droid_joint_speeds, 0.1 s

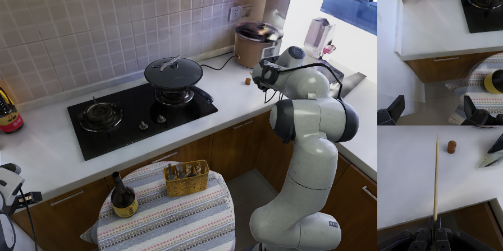R joints -27 21 -2 -103 15 148 -33, 668 -683 270, 44 -10 -89, -13 -99 5, 5. L joints 5 -65 5 -162 3 124 7, 345 400 406, 48 2 -88, 1 -100 -2, 87. Camera -168 61 1145, 63 -24 -74, -36 -93 0

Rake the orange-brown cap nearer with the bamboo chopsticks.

[-0.11, 0.31, 0.00, 0.21, -0.42, 0.45, -0.86, 1.00, 0.00, 0.00, 0.00, 0.00, 0.00, 0.00, 0.00, 0.00]
